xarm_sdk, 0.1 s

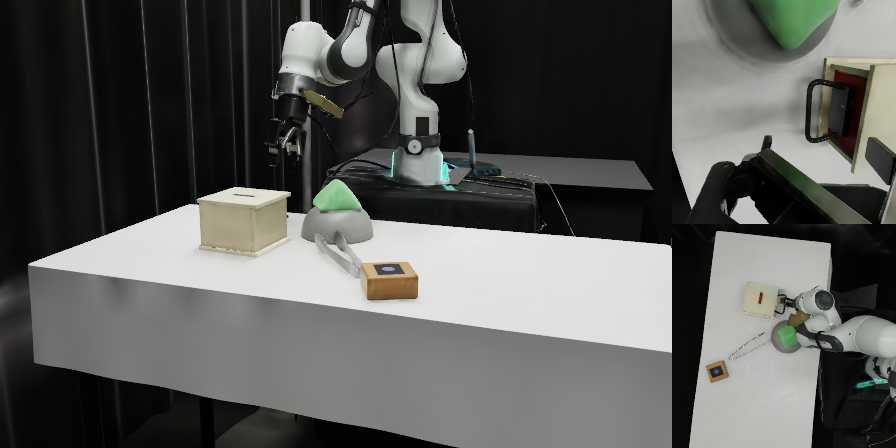R 440 -229 147, 30 -9 -95, 95 -7 30, 87. Camera 1807 382 390, -92 -32 -24, -33 94 0
arm.set_servo_cartesian([440.3, -228.6, 146.9, 162.2, 3.5, 84.5])
arm.set_gripper_position(843)

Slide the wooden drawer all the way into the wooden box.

finish()
